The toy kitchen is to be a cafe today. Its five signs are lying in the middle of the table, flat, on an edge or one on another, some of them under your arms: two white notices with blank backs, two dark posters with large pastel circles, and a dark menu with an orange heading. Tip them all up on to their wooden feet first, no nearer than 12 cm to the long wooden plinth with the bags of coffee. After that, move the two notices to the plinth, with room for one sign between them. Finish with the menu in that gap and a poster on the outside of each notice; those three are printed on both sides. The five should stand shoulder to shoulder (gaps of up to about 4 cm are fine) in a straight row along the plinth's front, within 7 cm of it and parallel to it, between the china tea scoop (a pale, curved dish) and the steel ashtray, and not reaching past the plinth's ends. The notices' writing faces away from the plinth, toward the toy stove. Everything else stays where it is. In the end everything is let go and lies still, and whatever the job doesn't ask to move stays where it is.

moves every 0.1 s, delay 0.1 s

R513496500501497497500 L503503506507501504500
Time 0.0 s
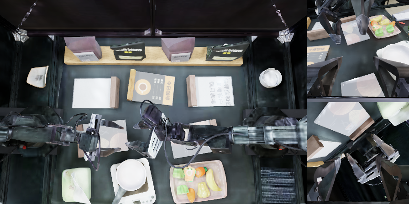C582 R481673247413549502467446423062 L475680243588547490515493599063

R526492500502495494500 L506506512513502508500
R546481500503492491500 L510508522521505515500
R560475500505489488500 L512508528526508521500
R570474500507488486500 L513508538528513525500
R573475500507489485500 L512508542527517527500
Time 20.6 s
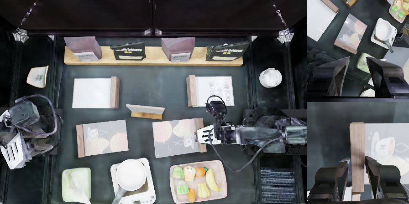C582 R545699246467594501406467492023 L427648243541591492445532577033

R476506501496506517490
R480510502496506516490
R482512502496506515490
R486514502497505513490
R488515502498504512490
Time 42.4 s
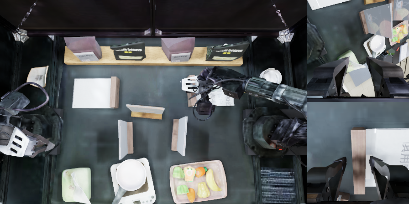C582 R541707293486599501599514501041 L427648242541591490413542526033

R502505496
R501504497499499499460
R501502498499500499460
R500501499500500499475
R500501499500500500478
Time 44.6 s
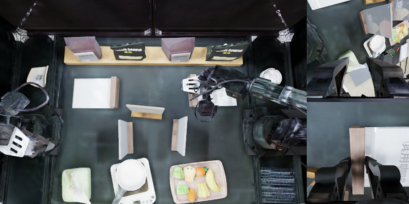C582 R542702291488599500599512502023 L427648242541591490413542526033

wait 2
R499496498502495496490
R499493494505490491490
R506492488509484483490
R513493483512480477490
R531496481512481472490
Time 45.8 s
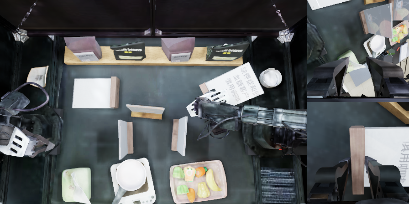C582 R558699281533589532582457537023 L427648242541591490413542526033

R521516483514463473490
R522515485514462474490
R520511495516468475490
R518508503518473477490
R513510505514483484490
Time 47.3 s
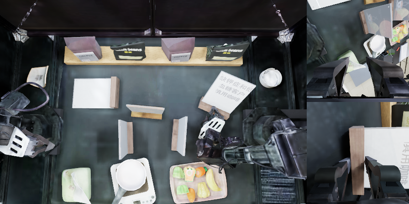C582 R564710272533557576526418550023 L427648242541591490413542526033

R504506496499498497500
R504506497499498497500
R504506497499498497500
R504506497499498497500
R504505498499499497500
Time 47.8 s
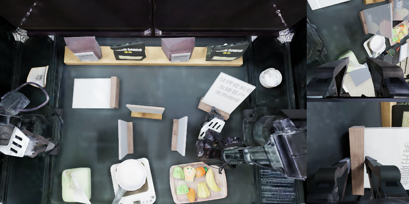C582 R564710272533556576526417550024 L427648242541591490413542526033

R504505498499499497500
R504505498499499497500
R504505498499499497500
R504505498499499497500
R504505498499499497500
R504505498499499497500
R504505498499499497500
R504505498499499497500
R504505498499499497500
R503504497499499497500 L507508507502497503500
R503503495499499497500 L514517514504495505500
R502504494499499497508 L523530527505493509500
R502506493499498497500 L528541537506491512500
R502507493500498497500 L532547544504490513505
R502507494500498497500 L533548546502491512505
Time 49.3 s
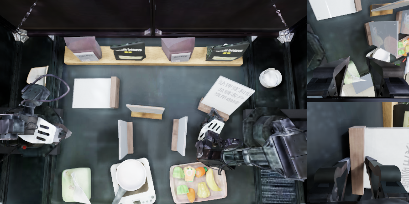C582 R564711271533557576526418550024 L436658252531595499407531520034

R501506493500499498514 L531549548500492511508
R501505492 L529549548499492509505
R500502493500499498496 L528548548498493507507
R500503492500499497493 L529546548498494505505
R499502489500498497500 L529542547498494503500
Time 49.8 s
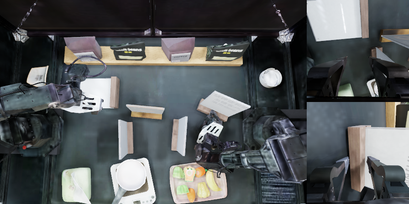C582 R562712268533557575526418551030 L450681273514599501401514510044

R499501489501498497500 L528540546498494501500
R497500487501498497500 L522534536498495500500
R497499486501499497500 L516529526499496499500
R498497487501499497505 L510513513
R499494489501499497505 L505502505
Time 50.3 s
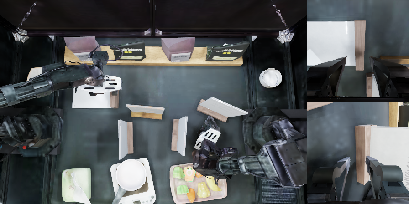C582 R560712262532558575526419552028 L458699289509600498400509502045

R500484489500500498500 L503495501
R500475488499502501500 L503494501
R505463486493508510500 L502494501
R509456485487514517500 L502493501
R514453486483519522500 L501493501
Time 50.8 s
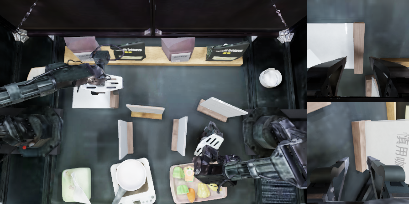C582 R559703255532566568537425555032 L459700289510600498400510502045

R518453488482521524500 L502494501
R519452488481522525500 L501496500
R519452487481521525500 L501497500
R520453487480521525500 L501498500
R519454487479521526500
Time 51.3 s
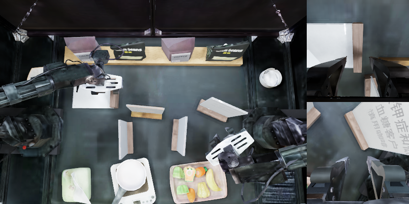C582 R563680247514592536578468553032 L460699290511599499401511502045

R519455488478521526500
R519455488478520526500
R517456487478519525500
R516457487479518525500
R511464490482515520500
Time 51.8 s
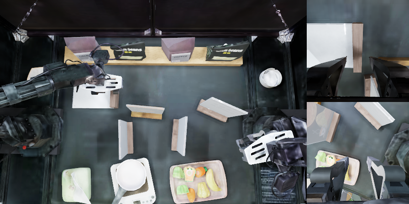C582 R571658241476597503594522527032 L460699290511599499401511502045

R508471492485511516500
R503485495492507508500
R499494497497503503500
R497500498
R497501499
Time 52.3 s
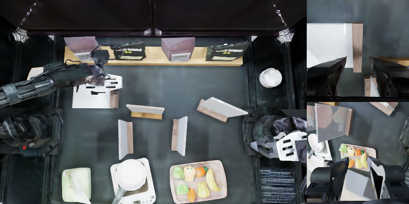C582 R574648239457590492590543510032 L460699290511599499401511502045

R497502499
R497502499
R497502499
R498502499
hold
hold
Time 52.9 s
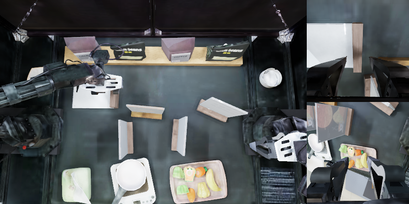C582 R574648239458590492590543510032 L460699290511599499401511502045

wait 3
L501510500
L502521501
L501528499
L498530497
L498524496
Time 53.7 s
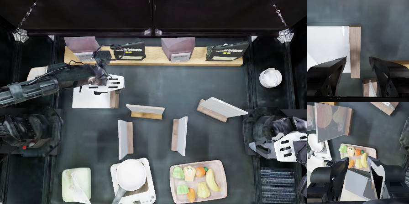C582 R573649239458591492590542510032 L461703291513599500401513501045

L497519496499502502500
L496513496499502502495
L495510496499501502495
L495507495
L495507495498501503500
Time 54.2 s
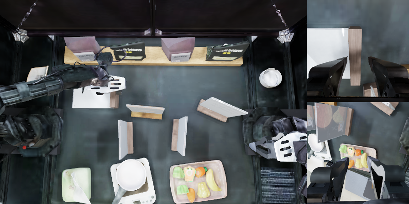C582 R573649239458591492590542510032 L462707291513599501401513501041

L496507496498501503500
L496506496
L498504497499501501460
L499502498500501501460
L498502498500500501474
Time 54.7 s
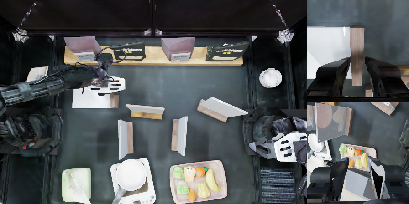C582 R573649239458591492590542510032 L461708290512599499401512502025

L499502499500500500479
L499502499500500500479
L499502498500500501479
L499495499
L499488498
L500481499
L503475502
L505478505502499497490
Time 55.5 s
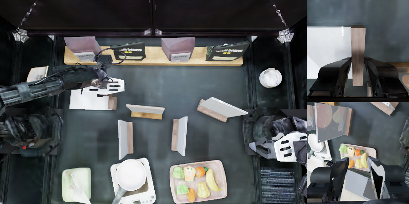C582 R573649239458591492590542510032 L459707289508600497400508503022

L505484505502499497490
L505489504502499497490
L506490505502499497490
L506490506502499497490
L506490505502499497490
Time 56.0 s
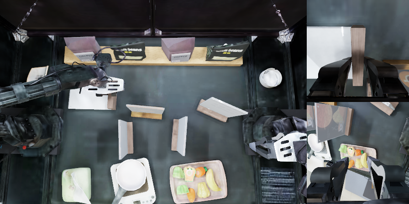C582 R573649239458591492590542510032 L459704289509600498400509503022

L505492504
L503495502
L501498501
hold
hold
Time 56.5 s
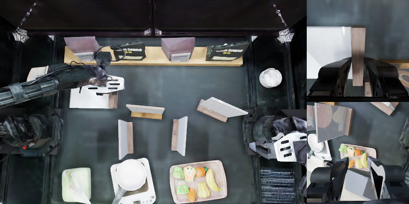C582 R573649239458591492590542510032 L461702290511599499401511502022

hold
L505496499498498503490
L509492497497496506490
L510492491494492513490
L510494486492488518490
L498497479490484524490
L486499475489482527490
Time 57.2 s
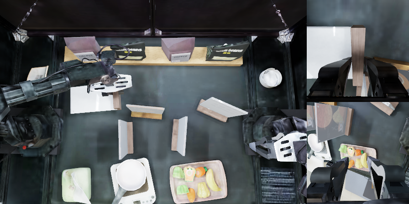C582 R573649239458591492590542510032 L465697287497600493401496488022

L474504469488479526490
L467507465488477525490
L465509462488474524490
L462512458488472524490
L460512459487474525490
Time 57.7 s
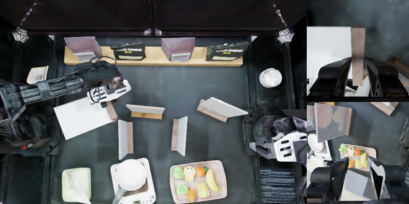C582 R573649239458591492590542510032 L455697274470591472419460458022

L460512460486476527490
L457513464483481528490
L455513468481484528490
L460515475482488524490
L466516479484491520490
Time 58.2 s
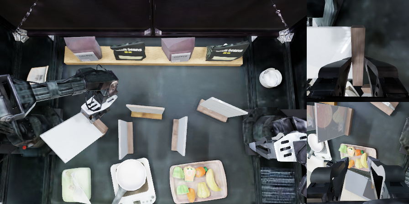C582 R573649239458591492590542510032 L440702259454570445452428449022

L477516486489494514490
L485515492493496509490
L492511497495498506490
L495508500496498505490
L498506502497498504506
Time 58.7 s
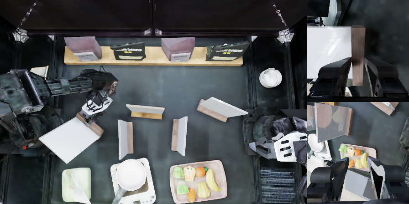C582 R573649239458591492590542510032 L435708256449558437464419454022

L499506504497498503500
L498505504497499503507
L498505504497499503500
L497504502497499503500
L495503500498498503500
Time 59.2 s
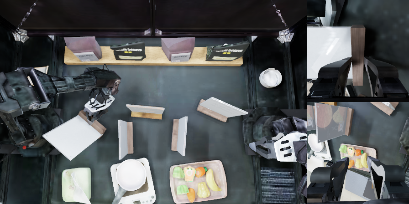C582 R573649239458591492590542510032 L437709258449557436464418455023

L495503500498498503500
L495503500498498503500
L495503500498498503500
L494503499498498503500
L495503499
L495503499
